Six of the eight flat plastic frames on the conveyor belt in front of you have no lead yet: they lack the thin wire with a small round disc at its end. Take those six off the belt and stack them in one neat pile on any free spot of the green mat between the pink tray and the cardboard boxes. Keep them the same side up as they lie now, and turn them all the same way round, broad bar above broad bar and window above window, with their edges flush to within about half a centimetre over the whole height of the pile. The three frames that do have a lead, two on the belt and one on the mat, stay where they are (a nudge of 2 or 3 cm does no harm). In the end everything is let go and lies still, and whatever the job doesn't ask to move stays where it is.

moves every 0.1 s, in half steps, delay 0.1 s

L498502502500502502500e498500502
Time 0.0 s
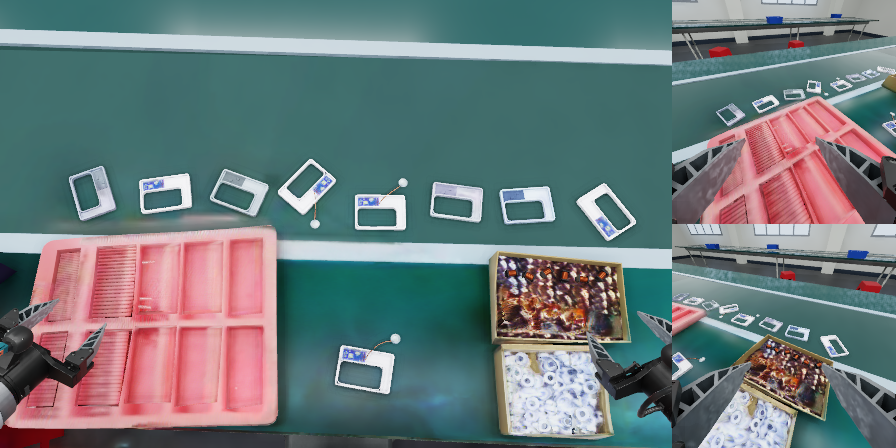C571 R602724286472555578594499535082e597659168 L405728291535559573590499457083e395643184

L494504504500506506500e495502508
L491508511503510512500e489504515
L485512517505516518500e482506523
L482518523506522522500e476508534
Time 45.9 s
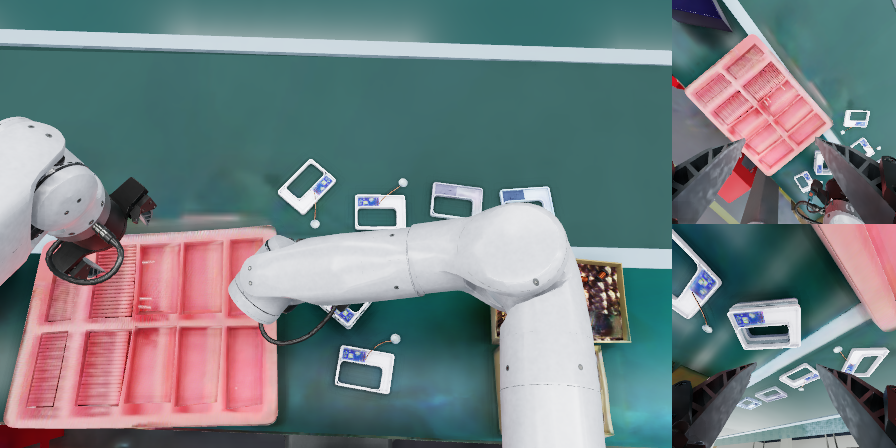C571 R502750315530591528433500574078e551660292 L429703309500600500563500577082e408599245

R504496504502500498505
hold
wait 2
R505502510500502502500e506502500
R525508534496508502500e520508499
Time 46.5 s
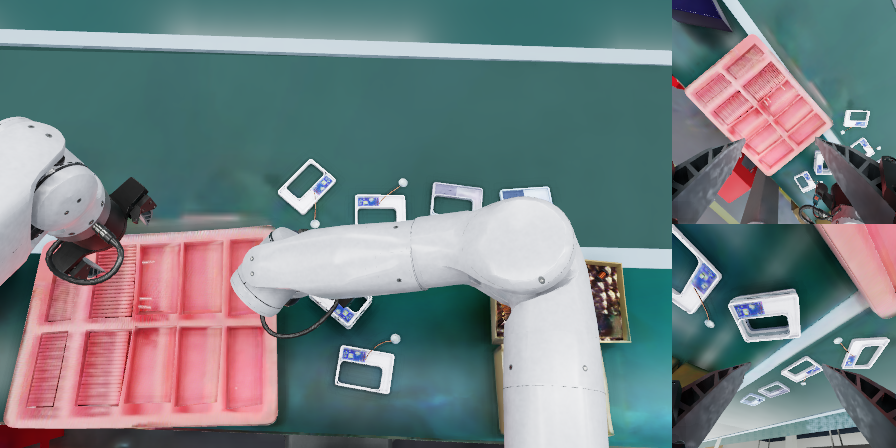C571 R502749316531591529433500574082e553657293 L429703309500600500563500577082e408599245

R557516568492520505500e542516495
R593526594489532509500e560522492
R630534607487538511500e573526487
R668538610487544513500e581530480
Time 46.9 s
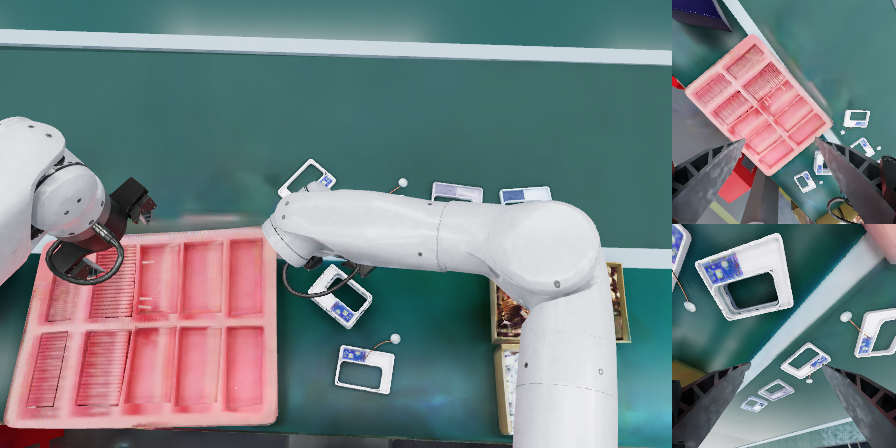C571 R518754332529594516445503583082e562660291 L429703309500600500563500577082e408599245

R702542598489548517500e586532472
R726544578491550519500e588530466
R736540553495550516500e581526462
R731532530499546514500e573522461
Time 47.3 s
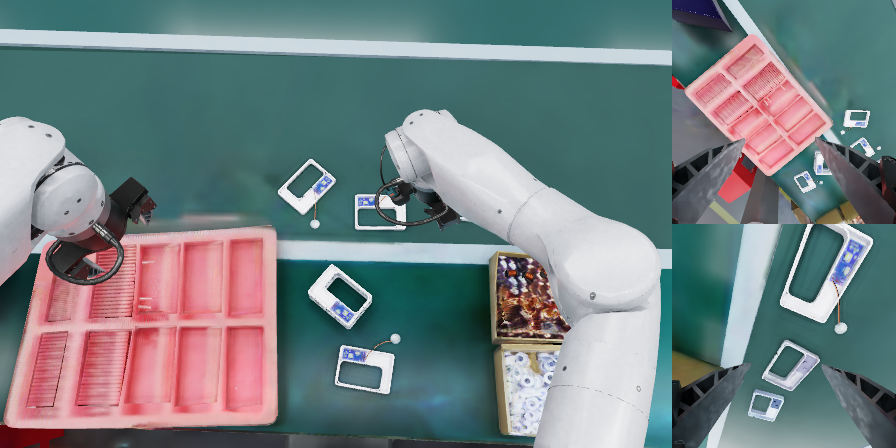C571 R558761349519598502472503596082e577665286 L429703309500600500563500577082e408599245

R707524507501540514500e564518463
R664516494503532510500e550512468
R606508492502520504500e531508480
R544504495502508502500e513504491
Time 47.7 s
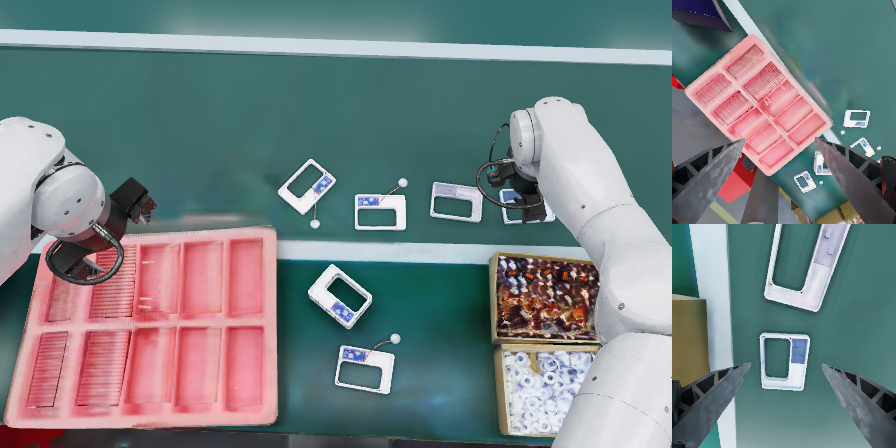C571 R590764350513599500493501600082e587668280 L429703309500600500563500577082e408599245

R510504497
R502504498
R504502498
R504502498
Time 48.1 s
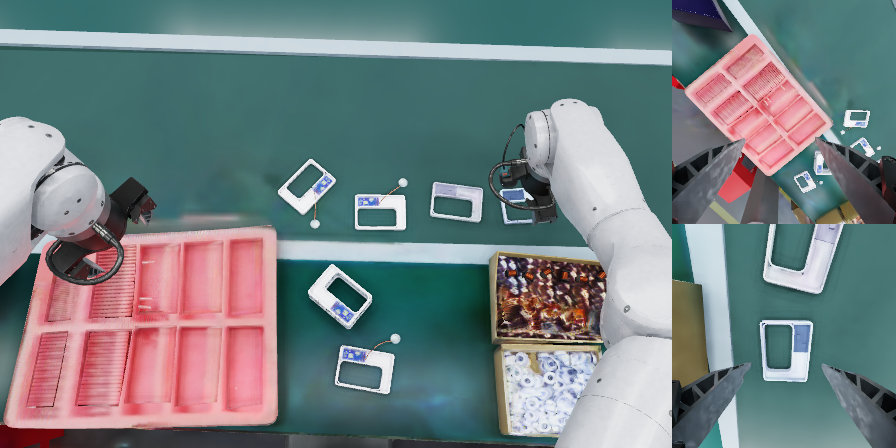C571 R591765350512599501494500600082e588669279 L429703309500600500563500577082e408599245

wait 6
R500512500
R500524500
R498530500
R496528500
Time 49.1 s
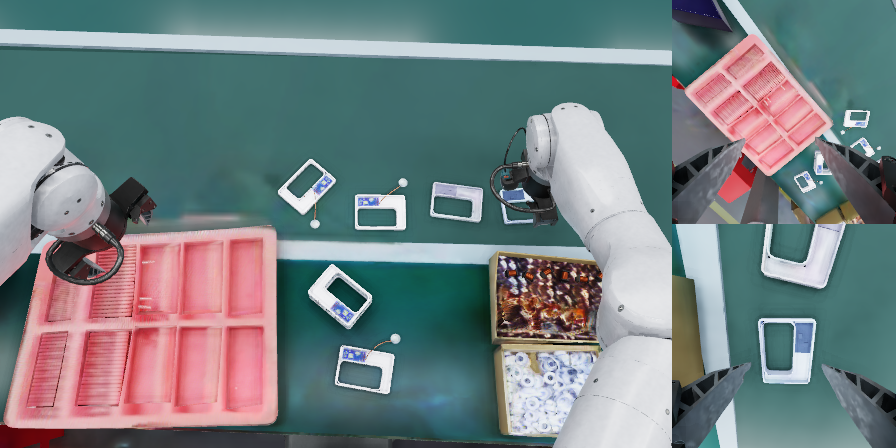C571 R592768350512599501494500600082e587670280 L429703309500600500563500577082e408599245

R496526500
R496518500
R496510500
R496504502500498500475
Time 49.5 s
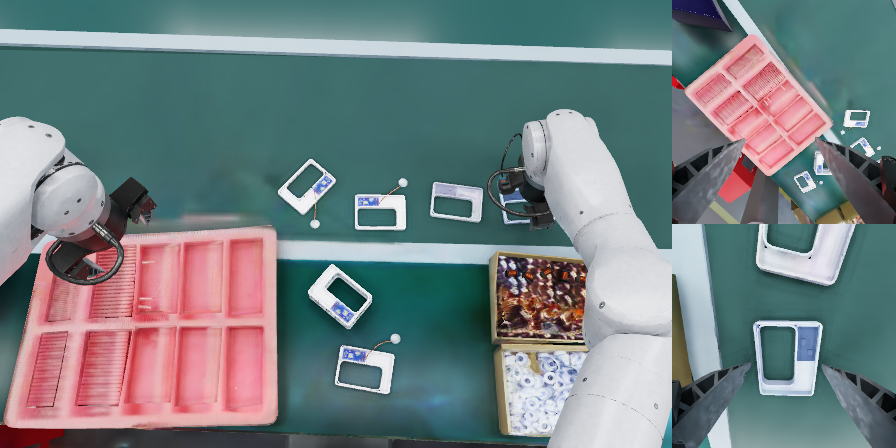C571 R592772350512599501494500600082e584673280 L429703309500600500563500577082e408599245

R496502502500498500475
R496500500500500500486
R496500500500500500491
R498480500500498500491
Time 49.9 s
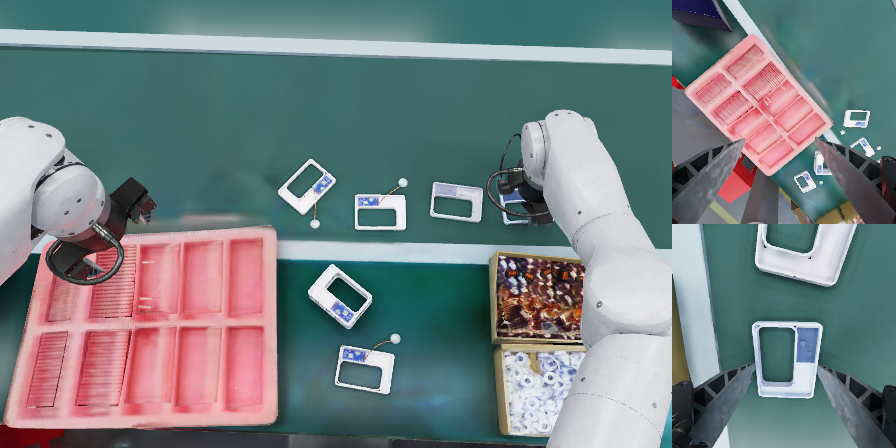C571 R592772350512599501494500600067e585672280 L429703309500600500563500577082e408599245

R498460500500498500491
R479426493500484500490
R459404485500468500490
R469434492502478502490
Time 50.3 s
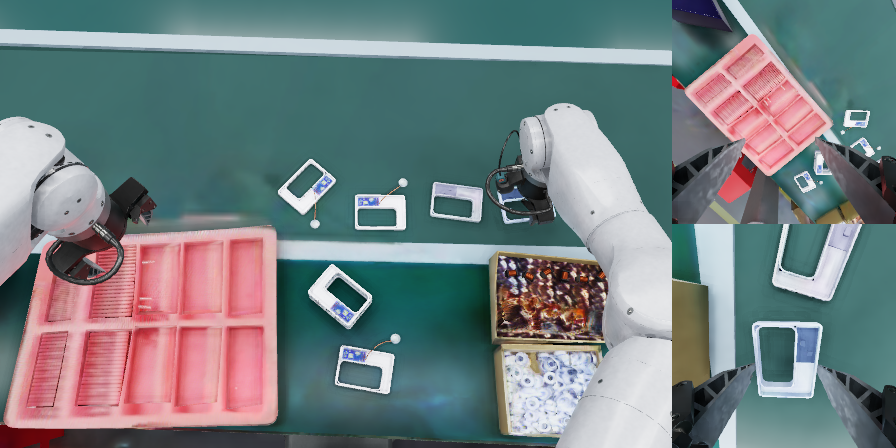C571 R586761347512599501481501598067e590667278 L429703309500600500563500577082e408599245

R496474500502494500490
R506496500
hold
hold
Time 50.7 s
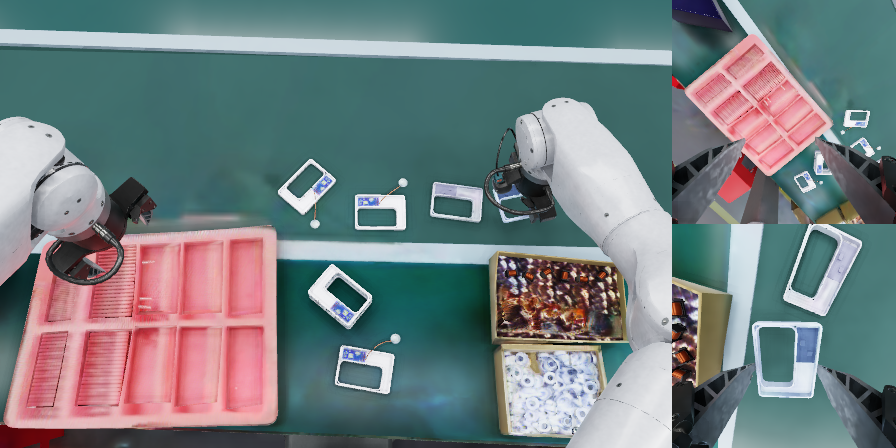C571 R586757347512599502479501598067e593663277 L429703309500600500563500577082e408599245

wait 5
R487498509504492500490e498498502
R448494532510468495490e487492511
R390486556518434493490e468482526
R320478563524402492490e453470537
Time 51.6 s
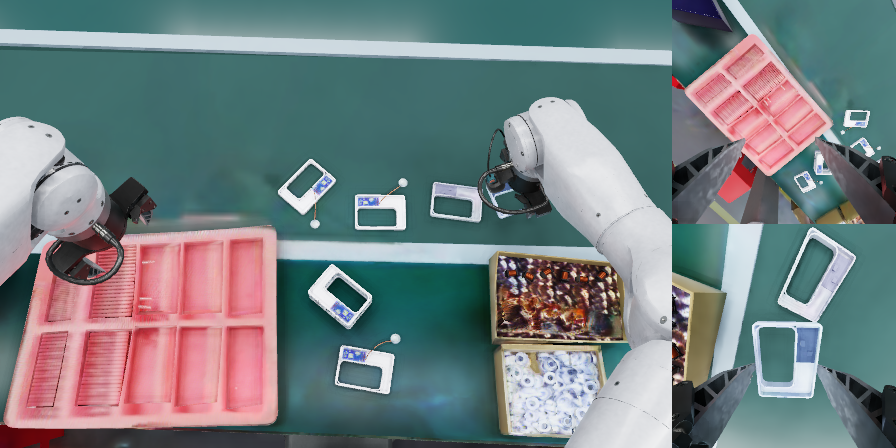C571 R577756353514598512457495590067e590660280 L429703309500600500563500577082e408599245

R267472545526380492490e439460542
R231474501522364492490e429454543
R227484439513356491490e421448540
R254500375501358488490e418444534
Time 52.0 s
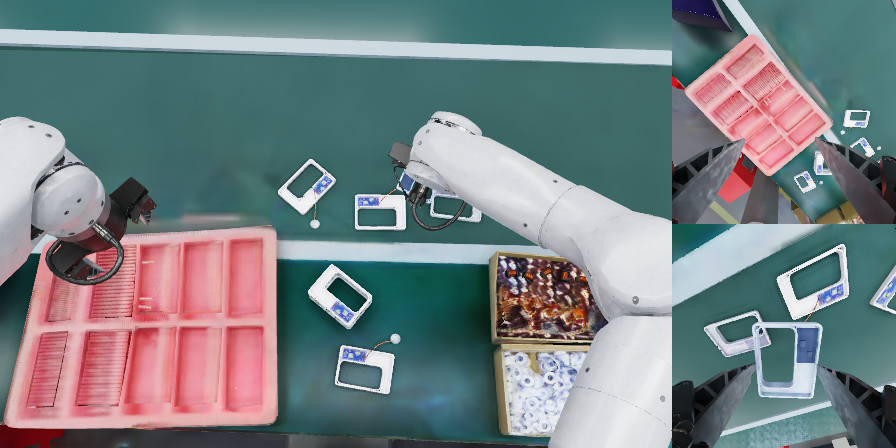C571 R527752355496594534402490516067e578652287 L429703309500600500563500577082e408599245

R309514329491366483490e418444526
R380524314482382479490e423446518
R443528326480404477490e435454511
R486522363482430479490e448464506
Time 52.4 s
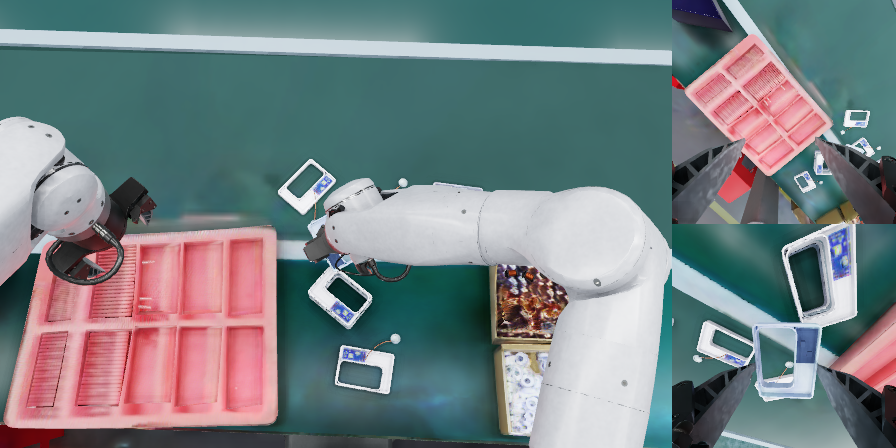C571 R499756320486598515423499436067e564643291 L429703309500600500563500577082e408599245

R502514416489458485490e468478502
R504504470498484494490e486490501
R499500492
hold
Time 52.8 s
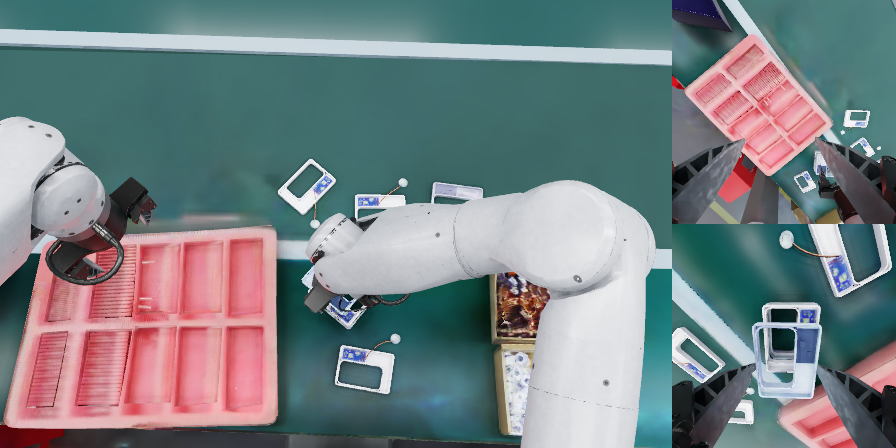C571 R500758310491599508436500424067e559639291 L429703309500600500563500577082e408599245

hold
hold
R505506490498500500490
R513510481
R513508483
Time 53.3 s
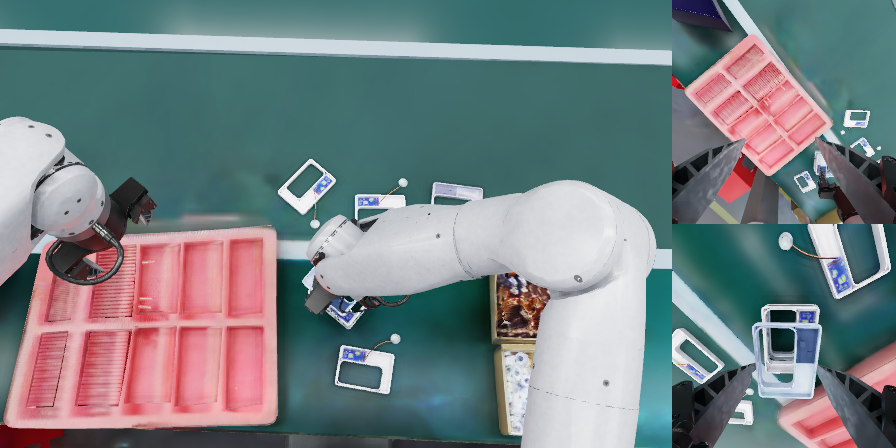C571 R500759308490599508436500423067e559639291 L429703309500600500563500577082e408599245

R511512485
R511516487
R509516489
R506514496
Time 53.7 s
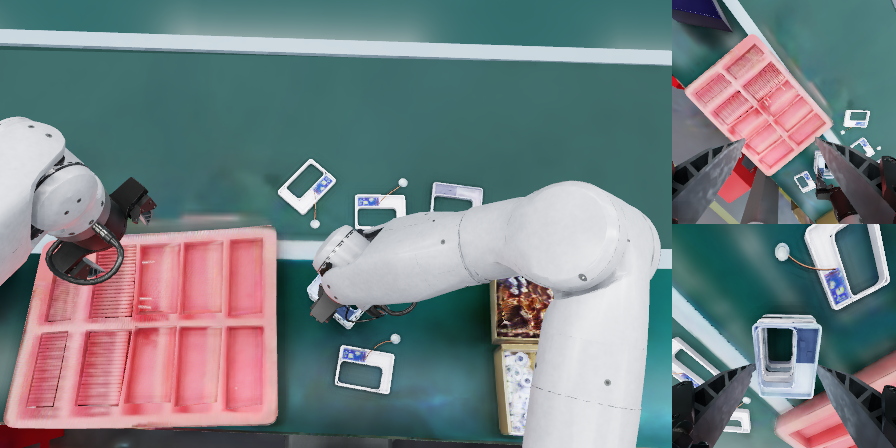C571 R502761306490599508436500423067e560640291 L429703309500600500563500577082e408599245

R502510500498502498517
R500506500498502498517
R500482500500500500512
R500462500
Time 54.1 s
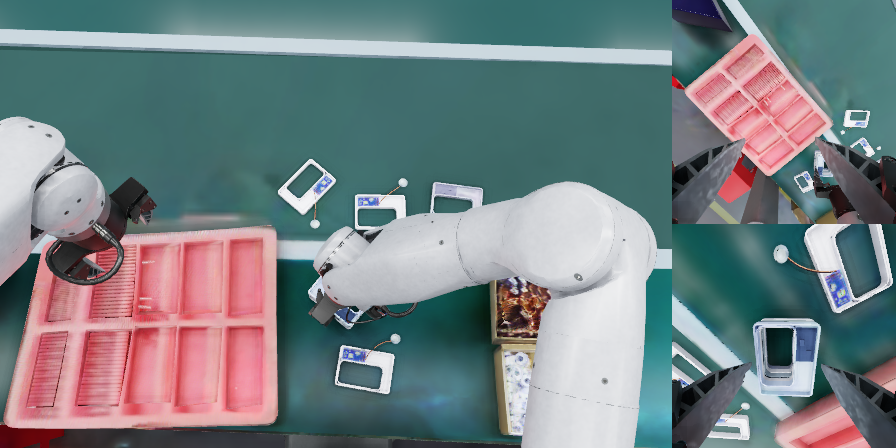C571 R502761305491599507436500424082e561639291 L429703309500600500563500577082e408599245

R520428521500518500500
R539408537502534500500
R527436534504524502500
R509476515502506502500
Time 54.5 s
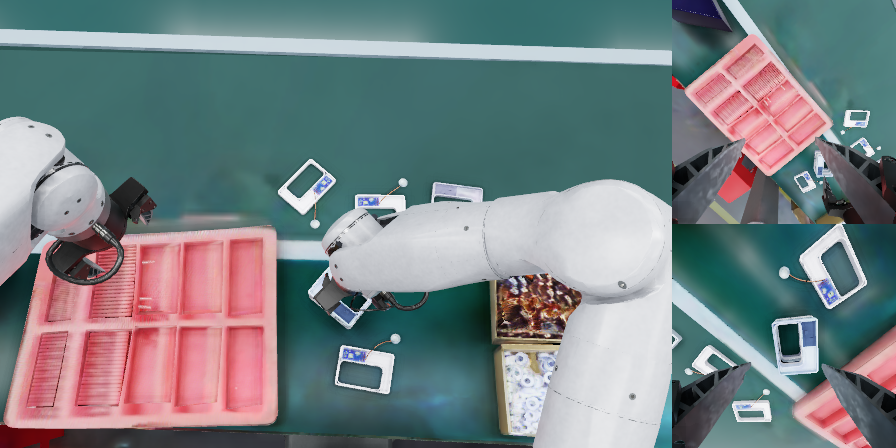C571 R507747310492599509425500434082e566632288 L429703309500600500563500577082e408599245

hold
hold
hold
R495498510502506502500e502504500
R485496537505520508500e504512504
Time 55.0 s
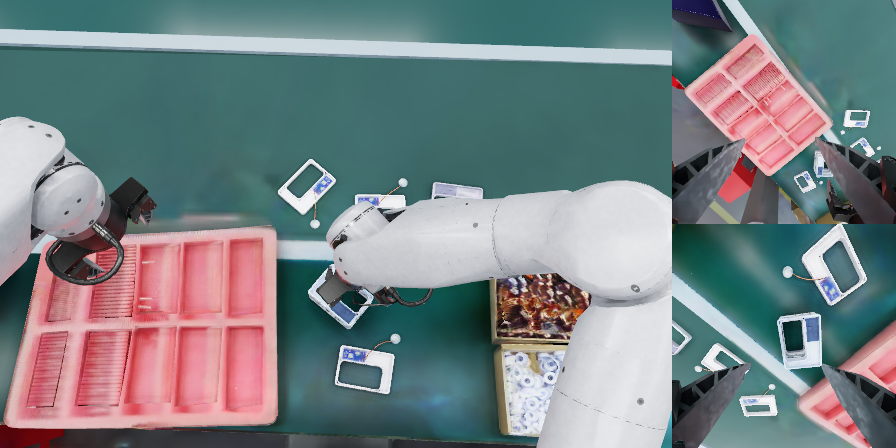C571 R507747310492599509424500435082e567632288 L429703309500600500563500577082e408599245

R474496578509542517500e508526505
R476494614514562523500e515542507
R494494639514580525500e519554507
R523496653510596525500e520562505
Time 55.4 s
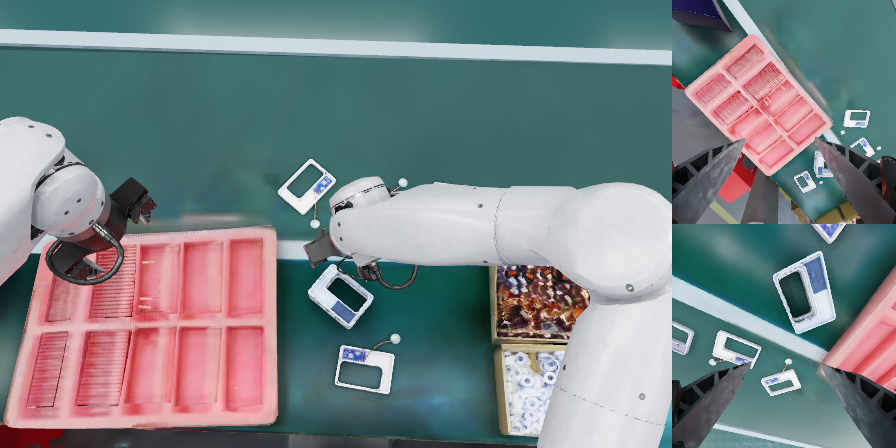C571 R502745331484596523405491470082e569638289 L429703309500600500563500577082e408599245

R563506652506610524500e522568502
R604520633498620522500e524572498
R639540598487626519500e526574494
R659554559479628516500e525572490
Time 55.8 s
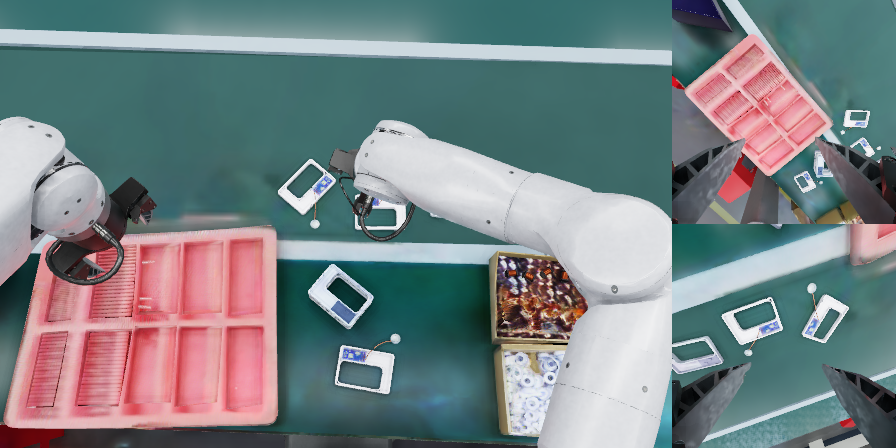C571 R521747358494594533418477552082e574651289 L429703309500600500563500577082e408599245

R658566517473622514500e523568486
R645570484469612514500e523564484
R624566461467600514500e521556482
R597556451469584514500e517544485
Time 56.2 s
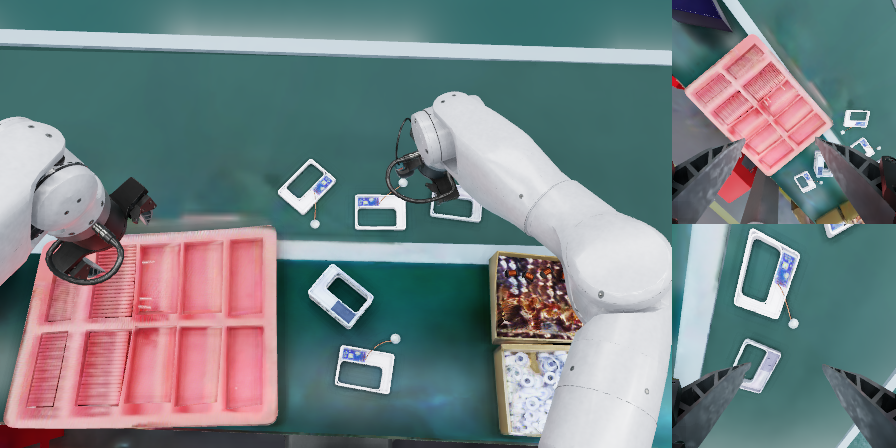C571 R549759357503599512485489598082e577663286 L429703309500600500563500577082e408599245

R567542457477562510500e513532487
R540526473486536505500e507522491
R515512487494514504500e504510496
R504504494
